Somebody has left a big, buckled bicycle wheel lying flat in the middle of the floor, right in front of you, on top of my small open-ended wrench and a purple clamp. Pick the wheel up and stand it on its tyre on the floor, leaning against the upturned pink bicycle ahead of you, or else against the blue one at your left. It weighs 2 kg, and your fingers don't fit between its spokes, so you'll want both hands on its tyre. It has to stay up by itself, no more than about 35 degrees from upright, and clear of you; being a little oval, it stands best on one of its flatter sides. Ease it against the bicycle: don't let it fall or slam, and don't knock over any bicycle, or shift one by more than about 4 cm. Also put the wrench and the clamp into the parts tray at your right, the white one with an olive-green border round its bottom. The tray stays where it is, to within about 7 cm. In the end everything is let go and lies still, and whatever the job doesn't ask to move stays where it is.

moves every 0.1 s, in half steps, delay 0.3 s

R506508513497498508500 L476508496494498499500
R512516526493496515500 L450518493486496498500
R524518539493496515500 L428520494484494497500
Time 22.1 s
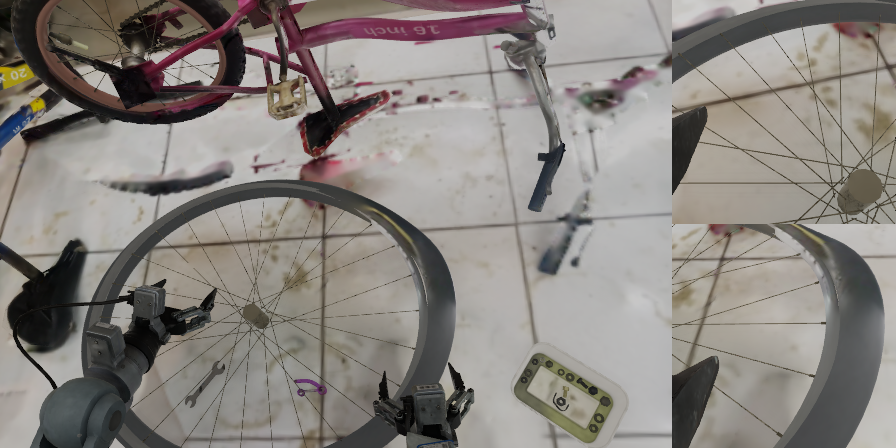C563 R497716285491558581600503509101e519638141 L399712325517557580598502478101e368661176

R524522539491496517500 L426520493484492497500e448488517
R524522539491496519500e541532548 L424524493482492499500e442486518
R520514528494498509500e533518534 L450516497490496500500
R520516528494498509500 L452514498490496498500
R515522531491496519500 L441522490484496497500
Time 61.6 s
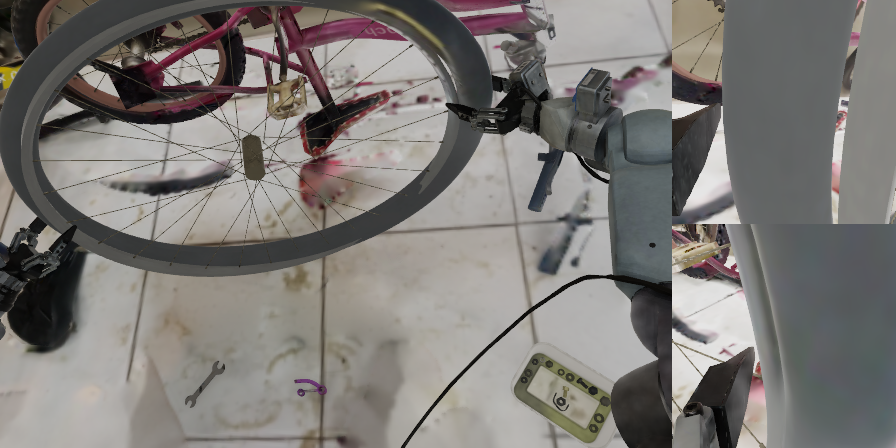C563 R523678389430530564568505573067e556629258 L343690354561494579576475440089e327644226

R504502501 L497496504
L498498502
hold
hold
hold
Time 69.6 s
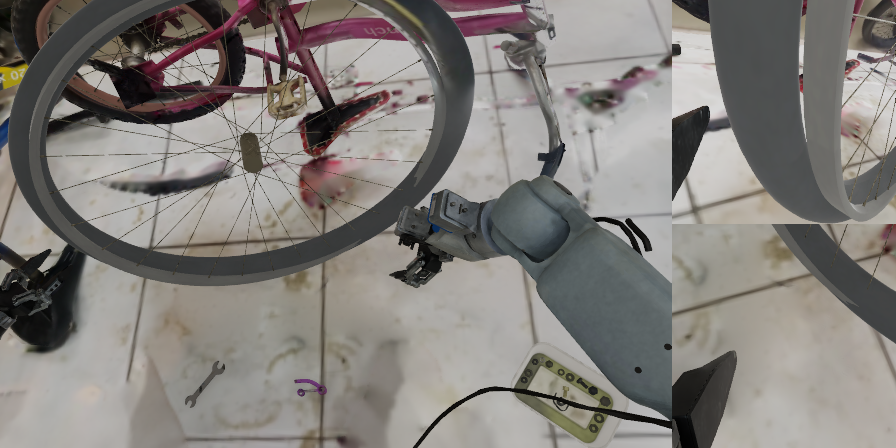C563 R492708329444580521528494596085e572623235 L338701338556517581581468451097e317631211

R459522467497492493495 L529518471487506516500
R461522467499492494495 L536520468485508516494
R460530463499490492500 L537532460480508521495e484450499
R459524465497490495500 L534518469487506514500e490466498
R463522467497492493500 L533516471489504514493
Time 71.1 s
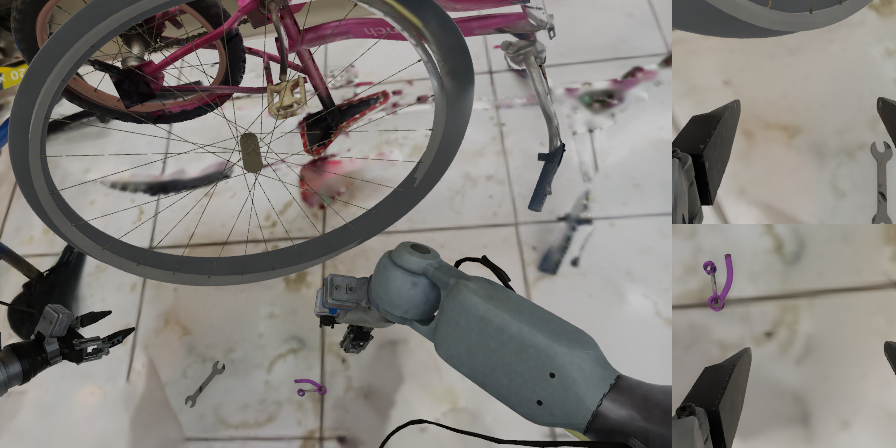C563 R466729303460591507506495600070e562633243 L362722310543574552584487448070e306601213

R461522469497492493495 L536514478490504512500
R464522472499492494495 L538514478488504512494
R465530470499490492500 L534528467482506521494
R468524472499492494500 L536514480490506512500
R479528482500494490500e466420612 L535516484490504512494
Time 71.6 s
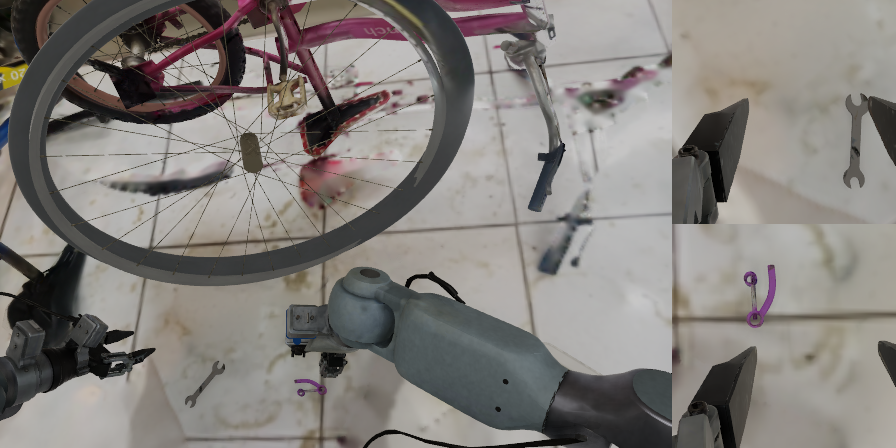C563 R456735294466594502498497600064e555637250 L370729301534586539583492445062e307607212

R482538485502492486500e450438603 L531532473484506520495
R484532485502490490500 L540522479490506512500e514538527
R490534488501494494500 L529530487492504513494e502502571
R485540493501498496500 L521546481489506516495
R482540487499496496500e462510522 L520548481489506514500
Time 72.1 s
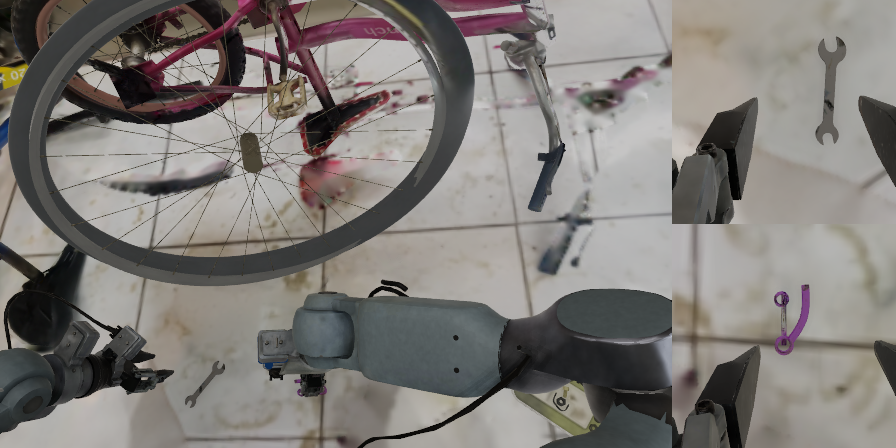C563 R448743286471596498492499600061e547629268 L378737292521595524581497442053e312621214

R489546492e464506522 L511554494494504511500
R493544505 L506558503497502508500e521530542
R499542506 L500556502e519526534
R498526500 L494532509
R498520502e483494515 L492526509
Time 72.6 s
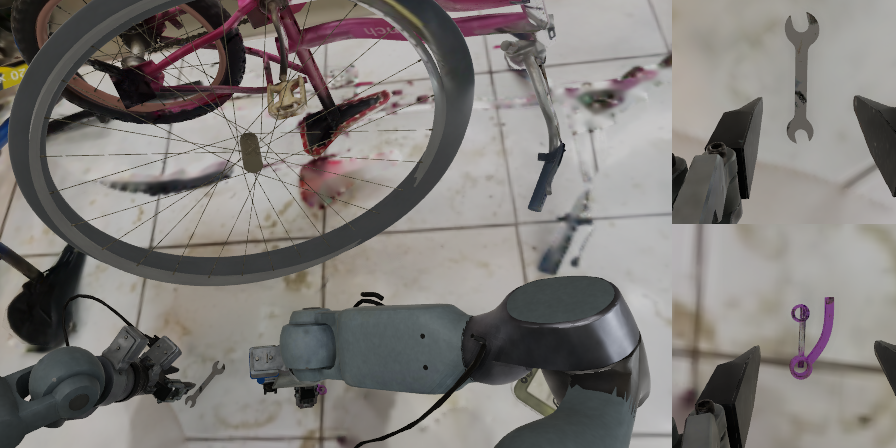C563 R444753283474597497489500599061e539631272 L385748287512598515579500438048e314624230

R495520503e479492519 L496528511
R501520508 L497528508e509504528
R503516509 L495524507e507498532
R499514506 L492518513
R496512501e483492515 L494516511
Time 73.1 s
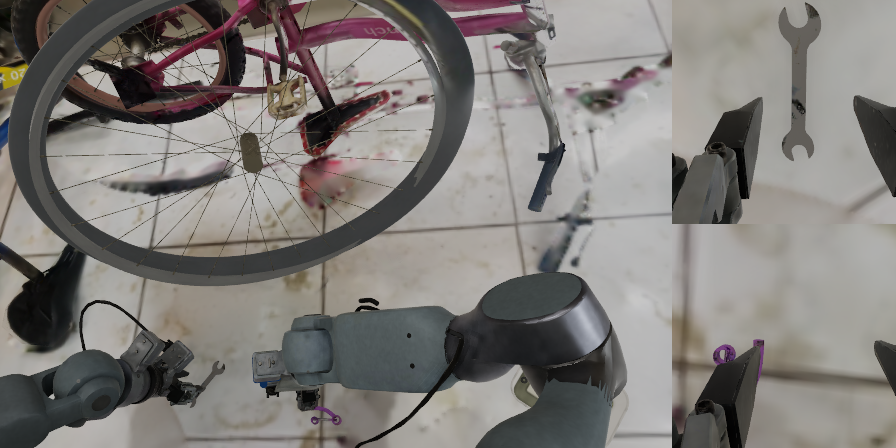C563 R443759283474597497489500599061e534632274 L386757287511598514579500438048e317628234

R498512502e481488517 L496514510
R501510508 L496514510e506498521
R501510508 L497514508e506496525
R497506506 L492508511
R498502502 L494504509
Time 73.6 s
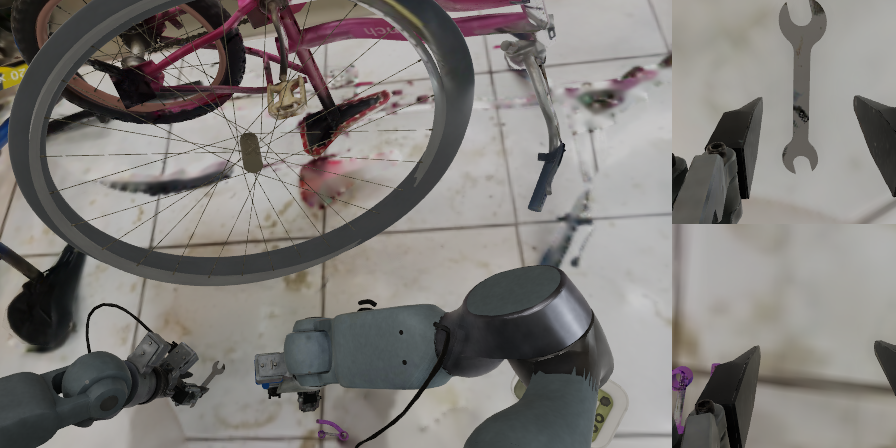C563 R443763282474597497489500599061e531632276 L386762287511598514579500439048e319629238

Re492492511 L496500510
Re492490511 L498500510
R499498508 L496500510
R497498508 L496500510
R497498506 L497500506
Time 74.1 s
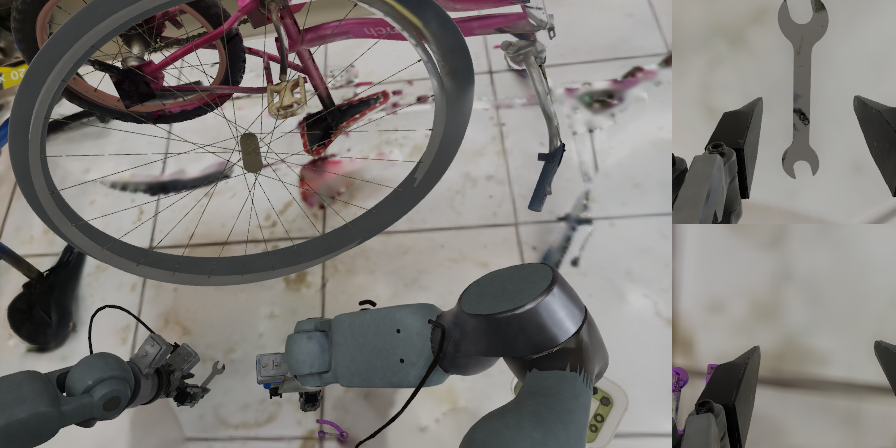C563 R443764283475597497489500599061e530632276 L385764287511598514579500438048e319628241

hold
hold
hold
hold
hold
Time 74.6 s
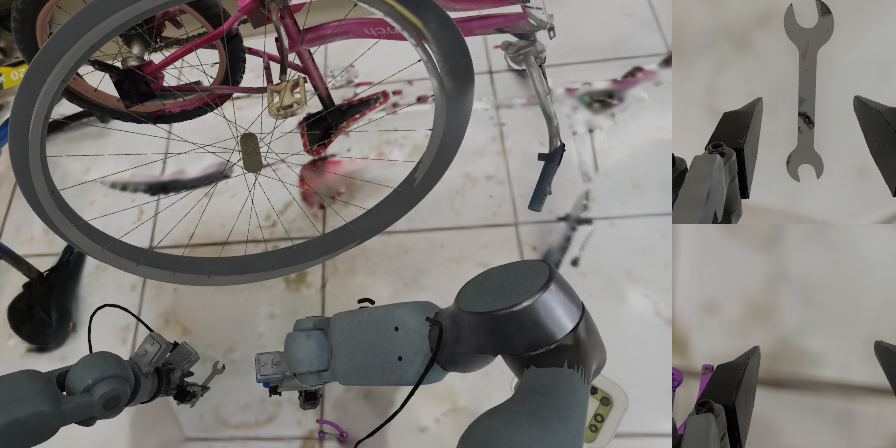C563 R443764283474597497489500599061e530631277 L385764288511598514579501439048e320628241

R511500482500502498500
R520500465501504496500
R531502440499504494500
R530502434497504493500e515496494
R525500439497502495500e508490503
R515498470
R512498476500502498500
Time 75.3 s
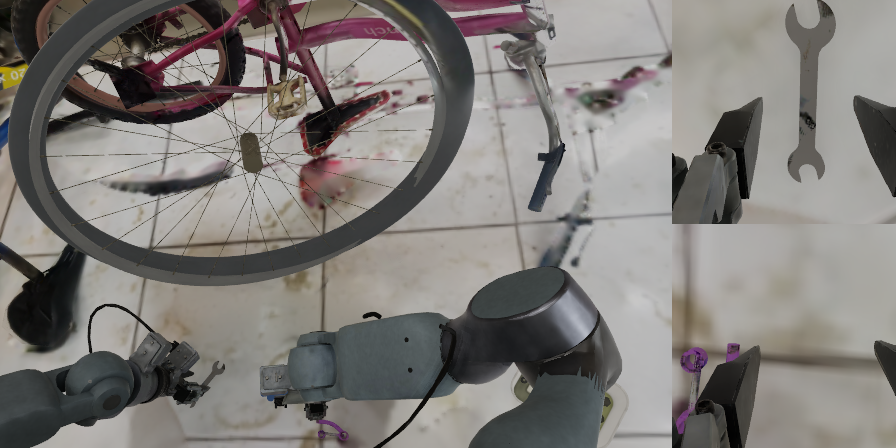C563 R448764277478598499492499600061e533632275 L385764288510598515579501439048e320628241

R516500476501502496500
R514502468e489484516
R509500473498502498500e481478525
R511498486
R509498485
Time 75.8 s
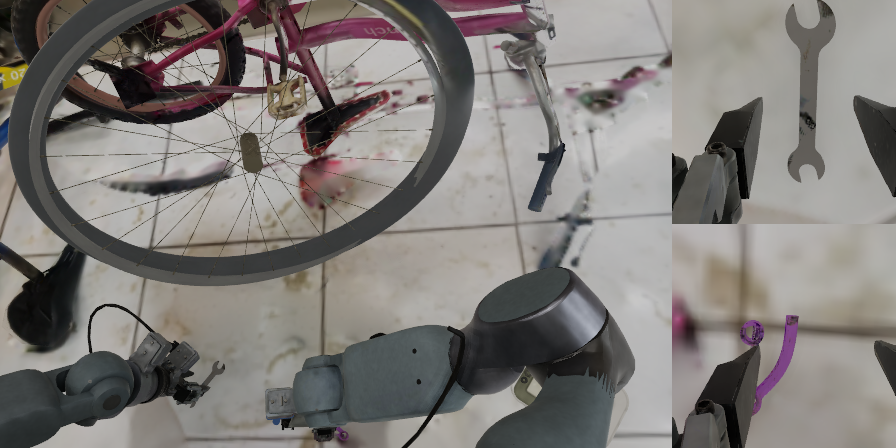C563 R452764269481598499494499600061e534630275 L385764288510598515579501439048e320628241

R509500483500500498500e485486516
R511502484e478482521
R507498485500500498500
R506500491
R501500494e495496505
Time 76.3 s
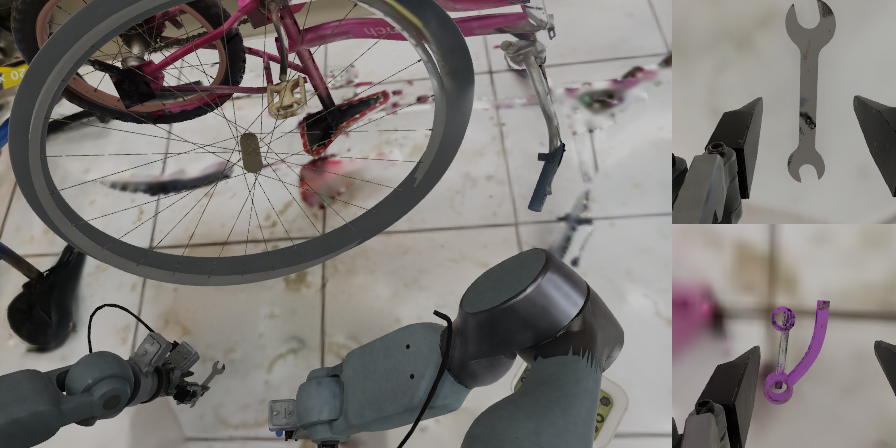C563 R454764265482598500495499600061e531627279 L385764288510598515579501439048e320628241

R501500494e493496505
hold
hold
hold
hold
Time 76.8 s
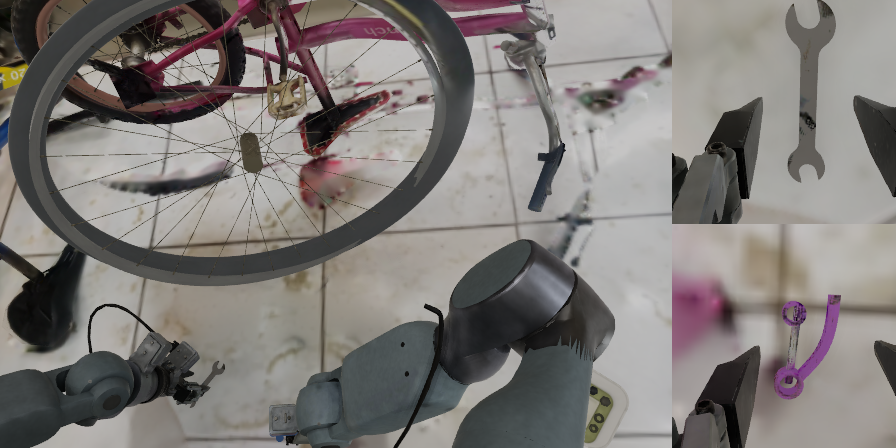C563 R455764264483599500495499600061e530626280 L385764288510598515579501439048e320628241

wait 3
R500510498500508500500 L500510498498500502500
R501518496500516500500 L501518496
R503522494498518500500 L501520494
R503516496498512500500e483500507 L499518494
R500514500500510500500e475492516 L499518492e506498521
R503514507502506498500 L501516492e506496525
R505514505500506498500 L496514497
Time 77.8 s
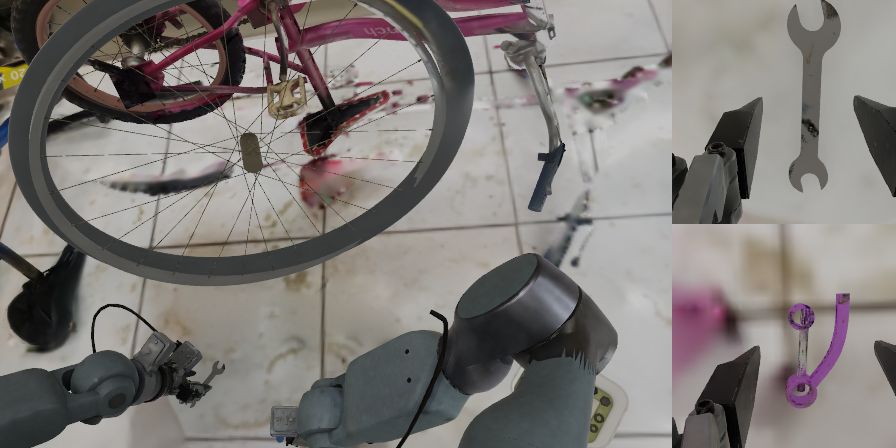C563 R454767262483599500505500600061e530629278 L385766288510599514579501439048e321630242

R502514500 L498512498
R498512500e482498509 L500512498
R498506500500500502460e484494509 L500508498498500500460
R503502505502498500460 L501508496498500500460e504498511
R505502505502500498460 L494504497500500502464e504498511
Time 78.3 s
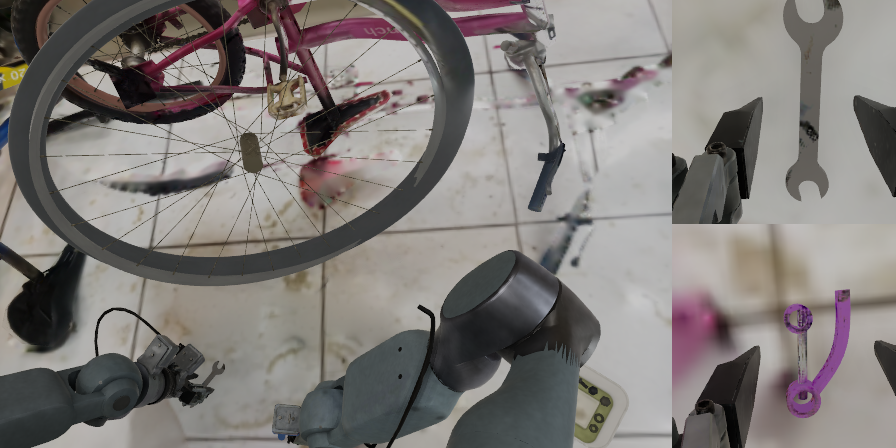C563 R455770262483599501510500599061e527629280 L385769288510599514579501439048e322630245

R500500500500500500468 L500500500500500500483
R500500500500500500474 L500500500500500500491
R500500500500500500474 L498500500500500500491
R500500502500500500474 L500500498500500500491
hold
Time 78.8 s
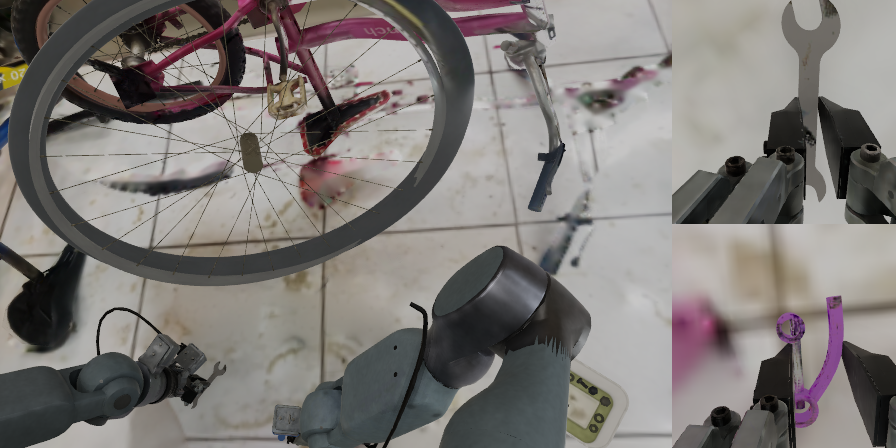C563 R454770263483598502510500600026e526627281 L386769288511598513579499439010e322629247

R511478504 L505486497
R524454504 L509470497
R544428506 L520450499
R554410503500502500490 L530438501500498500491
R560428506500506500490e545418510 L542452501500494498491
R558454504500508502490e534432506 L549470500500492498491e506496521
R566468503500508500490 L547478496500492498491e512500526
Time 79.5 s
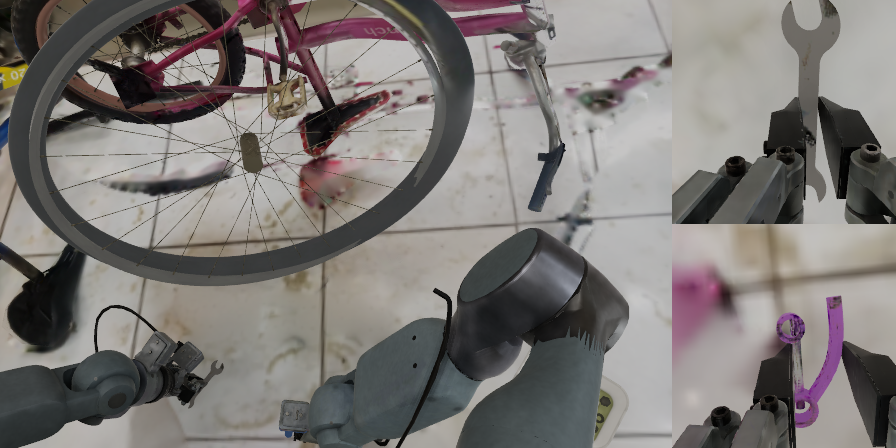C563 R461760264483599502510500599026e532620282 L388763288510599513580500440010e321627246

R546480502 L533486498
R542490503500506500490 L531494495500494500491
R556492506500510500490e531470487 L538496494500490500491
R578494507500514498490e540464480 L556494495499490496491e522518524
R548494504500508500490 L533496496498492498491e516506525
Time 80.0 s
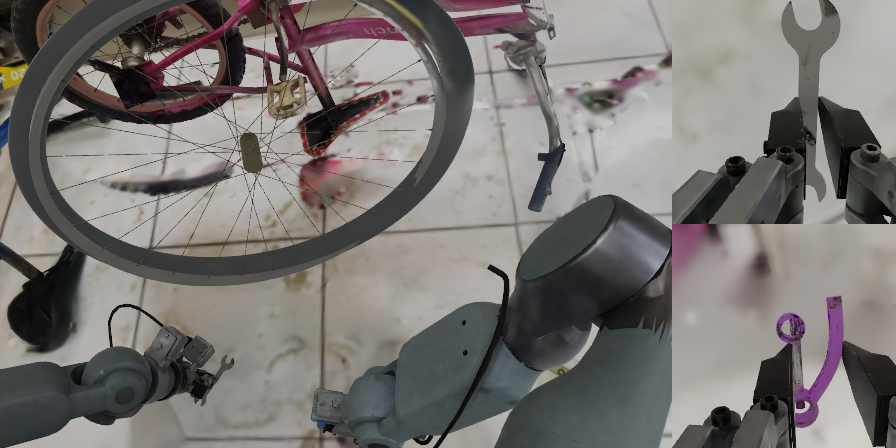C563 R475750265483598503516500599026e543605281 L396756288509599515584501446010e322627250

R548498504500508500490 L533498500500494500491
R558498506500512500490 L539500497500490502491
R578500507500514498490 L552500495500488498491
R548500506500508500490 L531500497500492498491
R549500508500510500490 L529502495500492500491
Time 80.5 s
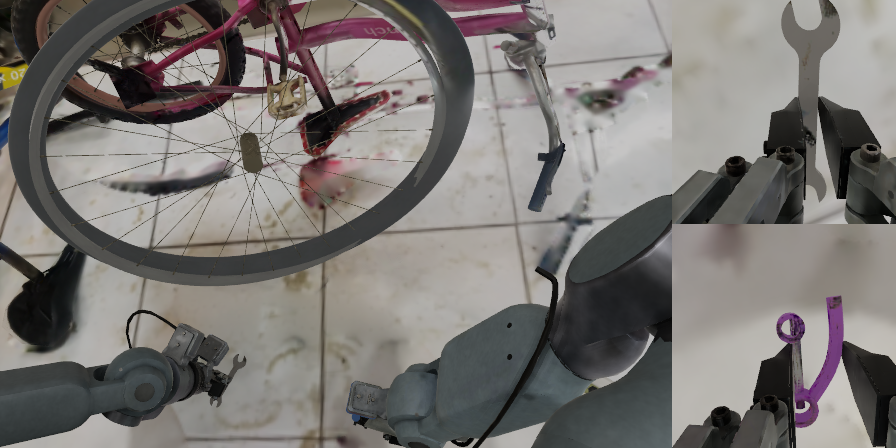C563 R489749266483598505526500597026e551599276 L405756288507599515589500454010e327631254

R561500511502512500490 L539500499500488500491e527518519
R581502512500514498490 L551500497498488498491e533522522
R550500507500508498490e532492465 L526500500500494500491
R549500512502510498490e533492461 L527502499500492500491
R556500508500514502490 L537502498500488500491
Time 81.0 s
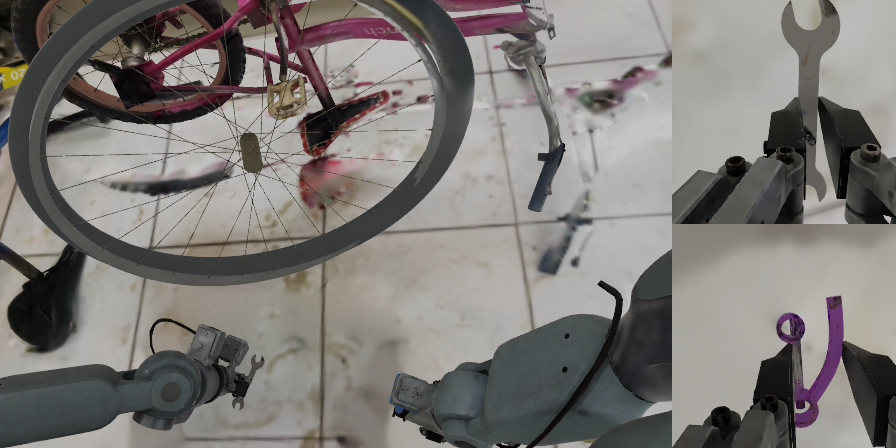C563 R504749268483598506535500594026e560595269 L415756287506599516593500464010e333637256

R575500511500514500490 L551500497500488500491
R551500511500508498490 L531500497500492500491
R551500509500508498490 L531502497500492498491
R561498509502512500490e530490456 L535502498500488500491
R581500512502516498490e534490447 L549500496498488500491
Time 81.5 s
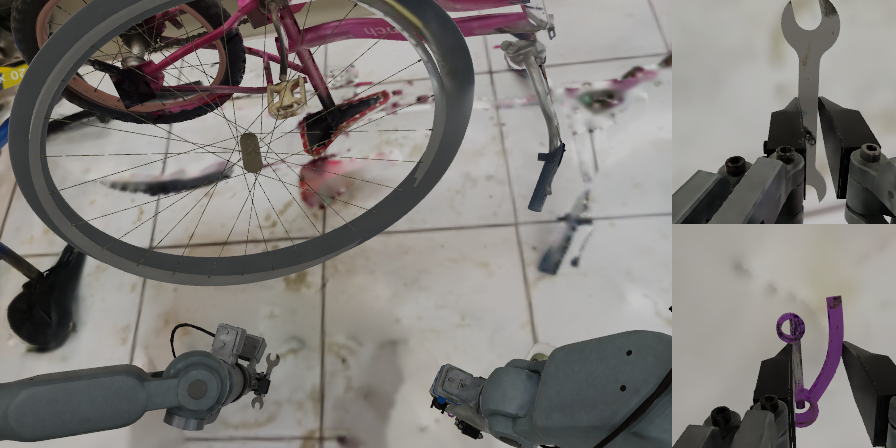C563 R518749269484598508544500590026e568592259 L424756287504599516596500472010e340642259

R549500508500510500490 L531500497500492500491
R548500514502508500490 L529502499500492500491e522524492
R561500511500512500490 L535504498500488500491
R581500510500514498490 L549502496500486498491
R551500511502508498490 L527502497500492500491
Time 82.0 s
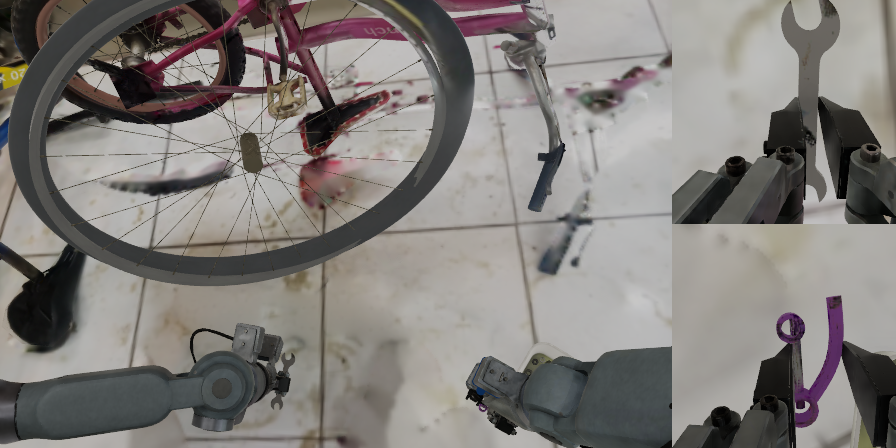C563 R532749271485598509552500585026e573590251 L432756287502599517598501481010e347648260

R553504509500508498490e513502472 L527506497498494500491
R557506508500508500490e513504470 L531510499500492500491
R567508510500510498490 L539510499500494498491
R543506507500506498490 L523508498500496500491
R535508508 L516510499
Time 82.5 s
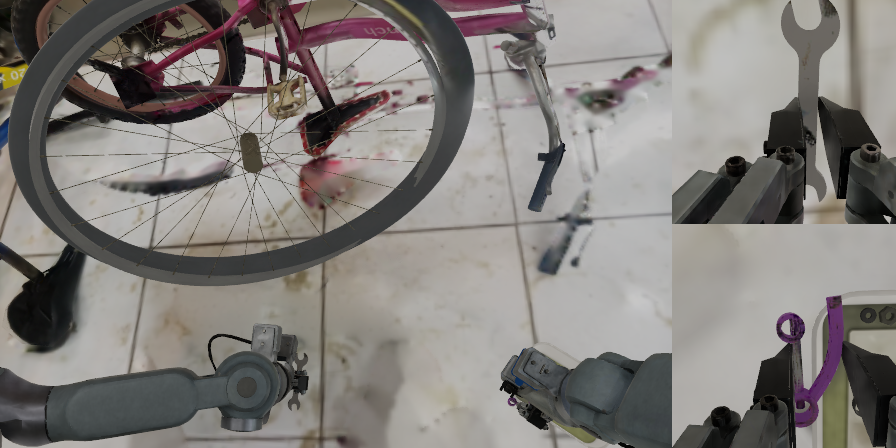C563 R546749273486598510559500580026e577589245 L440757287501599517599501490010e354653259

R530510503 L517512497
R532512503 L515512496
R524510502 L511510498
R518508503 L509510497
R514506502 L509508495
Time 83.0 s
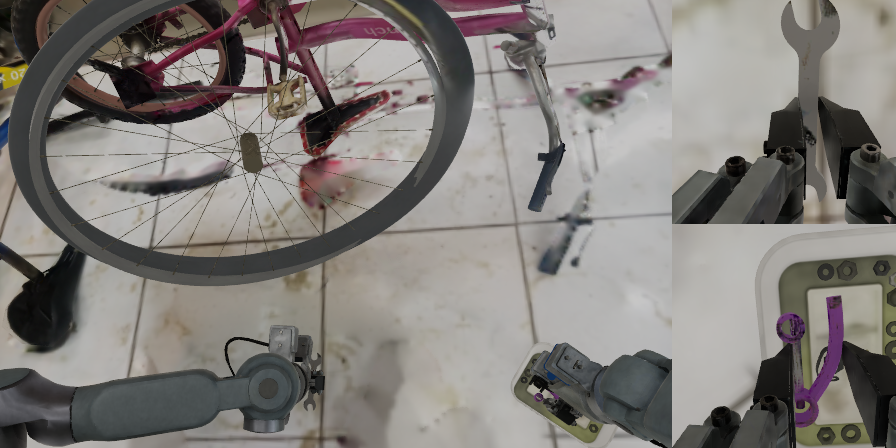C563 R556751274487599511562500578026e578590243 L446759287501598517600501493010e360656259

R513506504500502500490e503508492 L509508495
R513506504e503508492 L509508495
R516506503 L507508495
R512504500 L505506495
R504502501 L505502495e505496509
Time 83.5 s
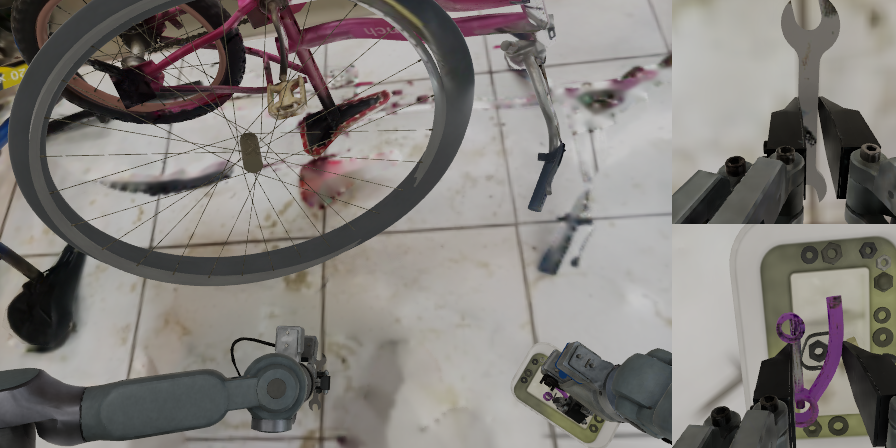C563 R561753274487599511563500578026e578591243 L448761287501598517600501493010e363657259

L503502496e503496509
hold
hold
hold
hold
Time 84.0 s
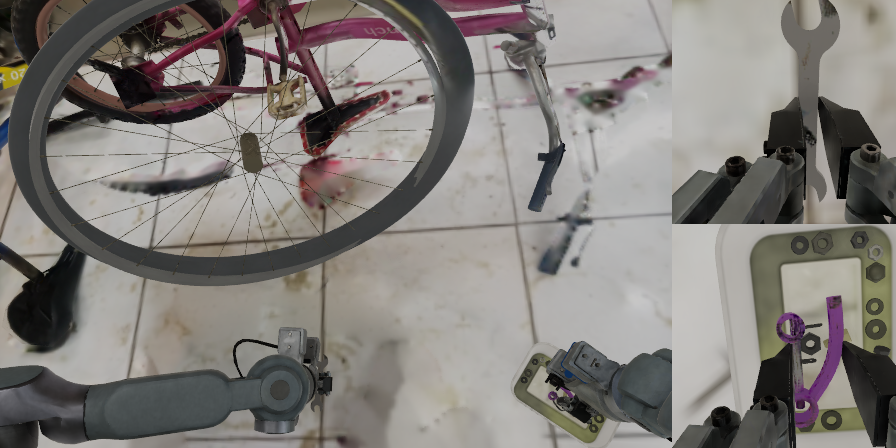C563 R562754275487599511563499578026e578592243 L448762287500599517600501493010e364657260

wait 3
R505518493 L502512500
R510534488 L502522500
R515534484 L496524497
R512526492 L494520497
R506522499 L496514497
R502520500 L498512498
R502518500 L498510498
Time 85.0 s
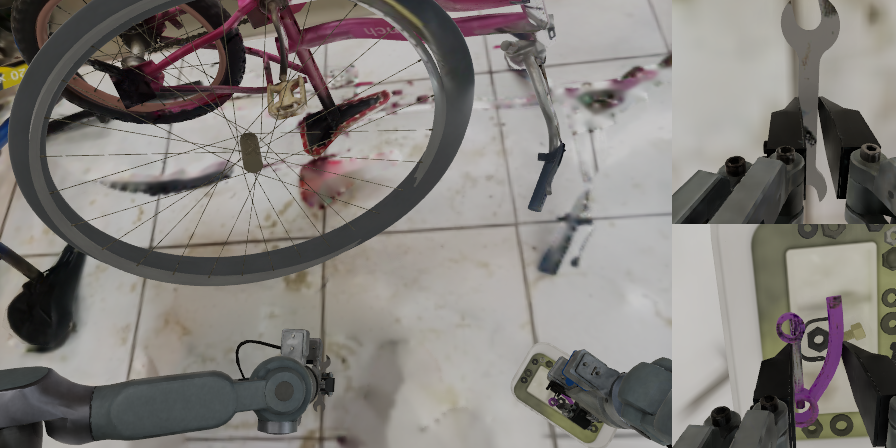C563 R563759272487599511563500578026e576596245 L449765287501598517600500492010e365658260

R504516501 L498510498
R504514501 L498508500
R504510501 L498506498
R502508500 L498508498
R502508502 L498510498
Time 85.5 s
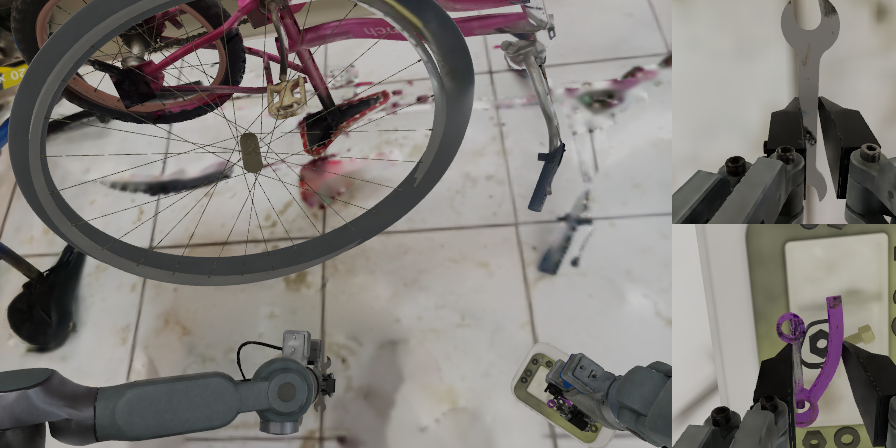C563 R564764272487599511563500578026e575600247 L449767287501598517600500492010e366658260

R502506500502500500515 L498508498498498500518
R502502500502500500515e503504492 L498504498498498500518
R502500500500500500513 L498502498500500500514
L498500500
hold
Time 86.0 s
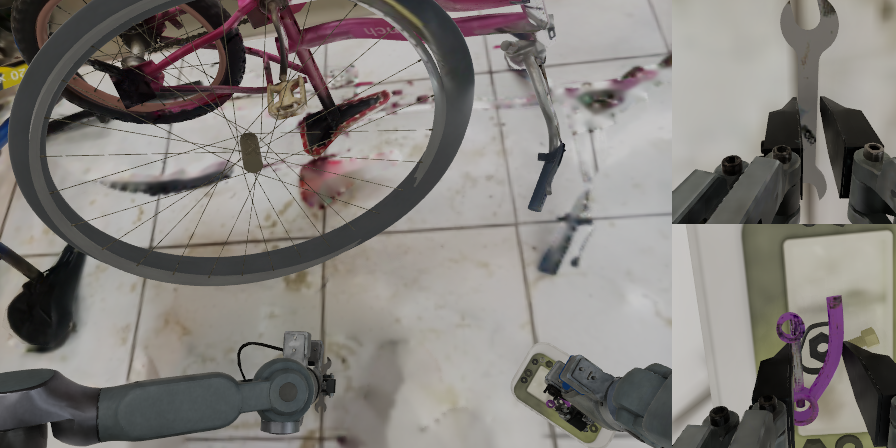C563 R564766272487598512563499578032e574602248 L449769287501599517600500493018e366658259

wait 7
R500476500 L500480500
R500450500 L500460500
R489420502 L501432504
R477400504500502502500 L497412508
R450426510498508502500 L478424508500500498512
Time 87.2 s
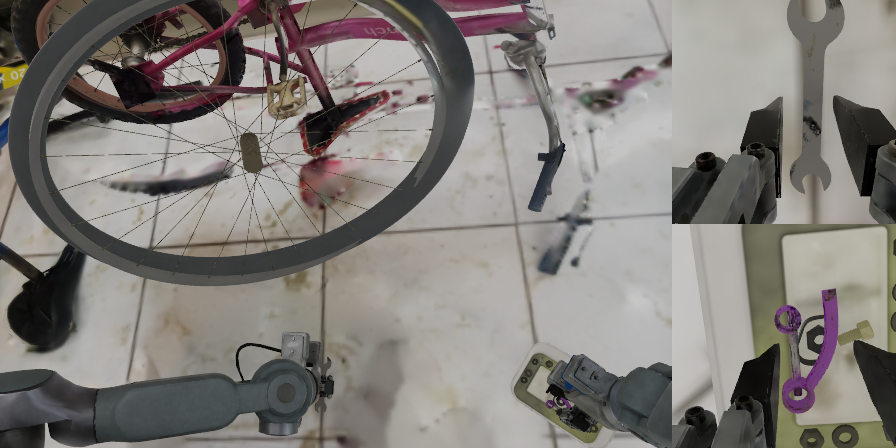C563 R565763272487599511563499578040e575599245 L448767286500599517600501493027e364658259

R424462515498512500500e508488475 L464444508500500498512
R417478512496510499500e504504489 L450458506502500500508
R419486512496512501500 L448464505502500498515
R419494512496512499500 L442470506500500498513
R417498510496510499500 L438474508500500498509
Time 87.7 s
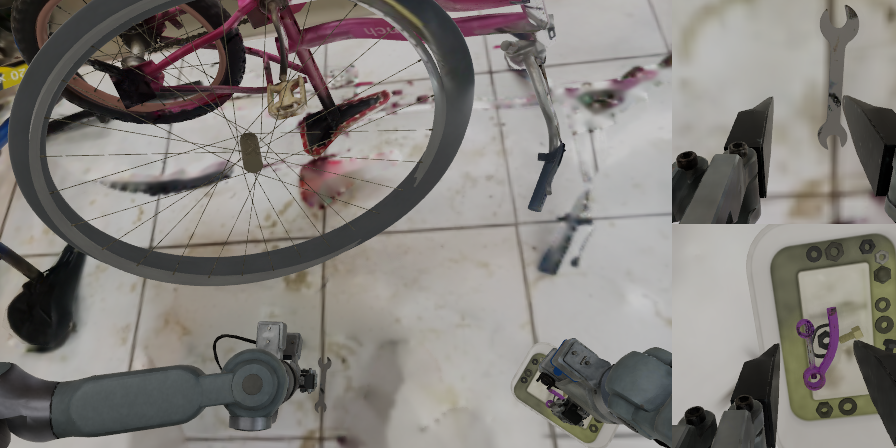C563 R557747273490599509568500574040e580588236 L441751287500599516600501493037e355652260

R444498505 L466482506
R448498505496504499500 L465484504502500500513
R440498508494510497500 L452480506500502498513
R414496514496510499500 L434478509500500500509
R448498505 L462482508
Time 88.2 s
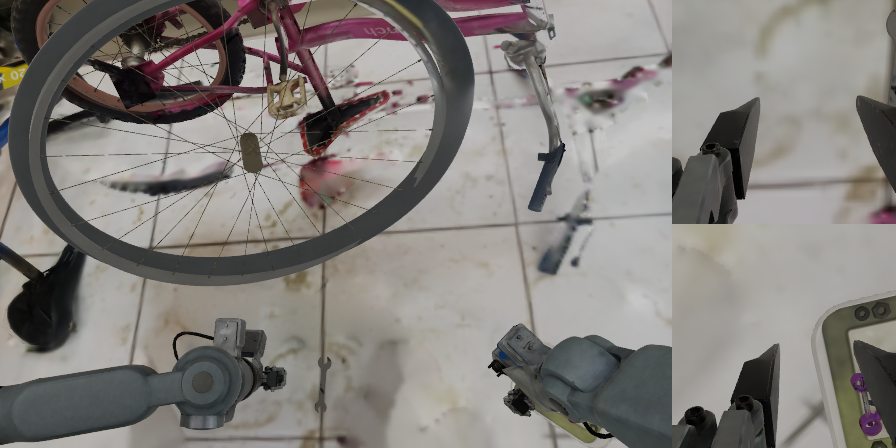C563 R541745275492600506575501566040e578591241 L427746287500599516600501494053e341644257

R449498503498504500500 L466482506502500498513
R440500506496510497500 L450480506502502498513
R415498512496510499500e465516559 L429478510502500500509
R448498507e471502548 L464484506
R452496506496504499500 L464482508500500500513
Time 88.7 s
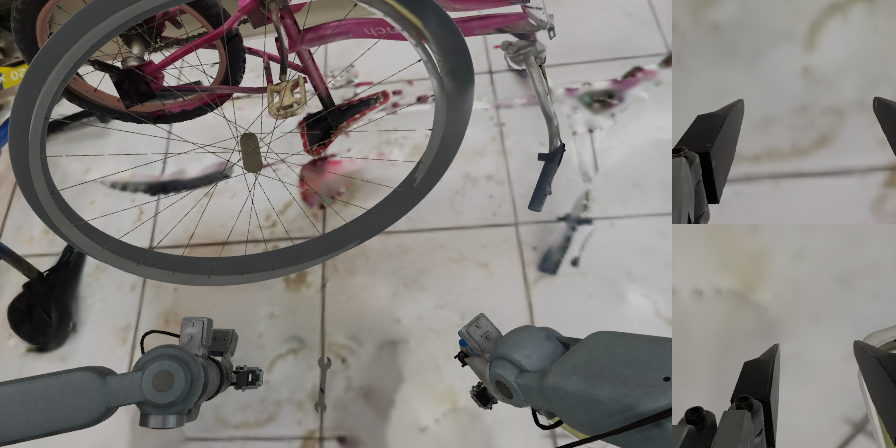C563 R527745277496600503581502559040e575594248 L414742287501599516600500493071e331637254

R446498507494510497500 L452478506500500498513
R422498515496510499500 L431476512502500500509e458456460
R452500506 L462484506e476478474
R452500506498506498500e464502543 L463486504502500500513
R440498508497510495500e452506555 L451482504500500498513
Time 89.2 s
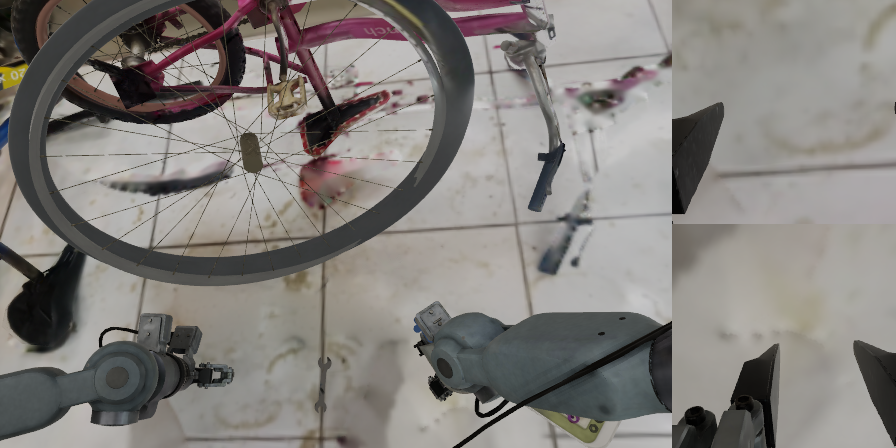C563 R511745279497600499586503551040e567598260 L400737288501599516600500493088e321626248

R424494515496508497500 L430478506500498500509
R457498513498506500500 L462484508
R456500511498506500500 L491494507
R442500508496512497500e450512540 L506498503
R418498514496510497500e439516546 L503498505
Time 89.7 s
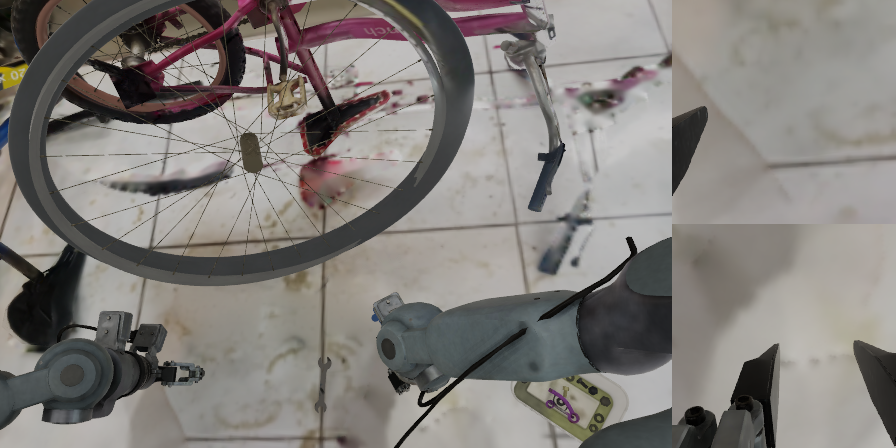C563 R497744281499600496590503544040e557601271 L387733288501599516600500494101e314617241

R457498513 L503498505
R456500511498506500500 L503498505
R444500507494512497500 L503498505
R421496513496512497500
R453498512500506498500
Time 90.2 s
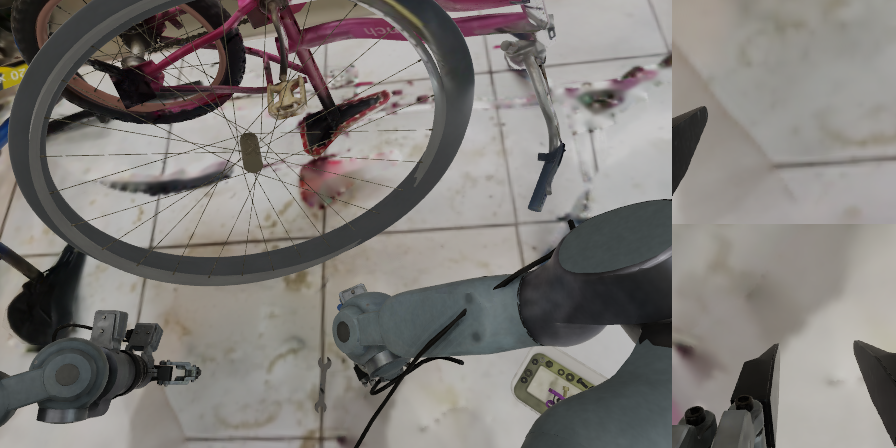C563 R484744282501600493593502536040e547604278 L386733289501599516600500494101e313616240

R454500508498506500505
R444502509494512497505
R420498515496512497500
R455500513498508498500
R456508509498508500500
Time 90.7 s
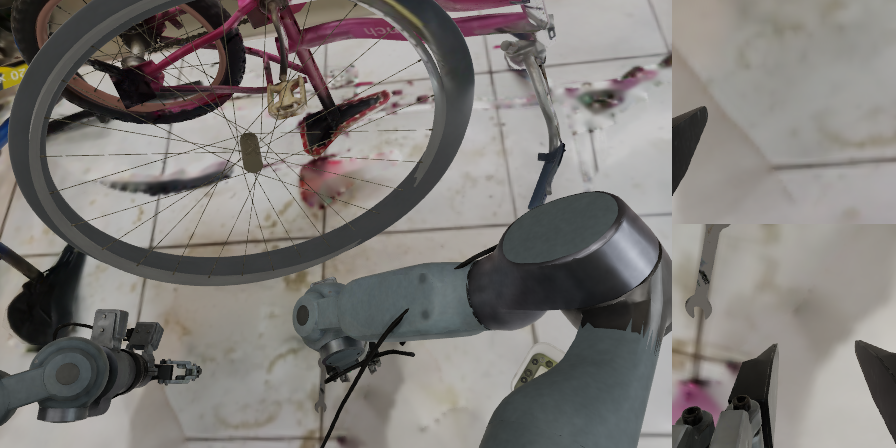C563 R470743284502599488596501527043e538609283 L386733289501599517600500493101e314616240

R446516507496510497500e464552496
R428516508496510499500e459566491
R447538503496510499500
R465552502498508500500
R478552498e476562476
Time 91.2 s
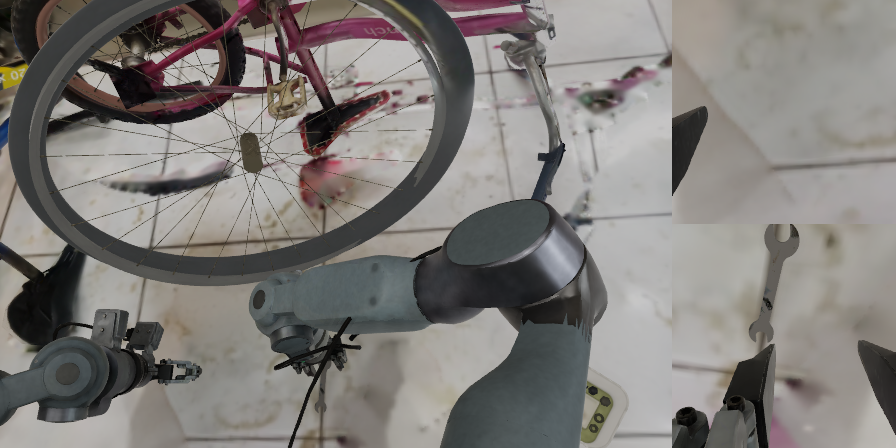C563 R455745286503599485598500519045e527617285 L386733289501599517600500493101e314616240

R490530500e494550475
R493524495
R498526500
R498528498
R499524494e493528485
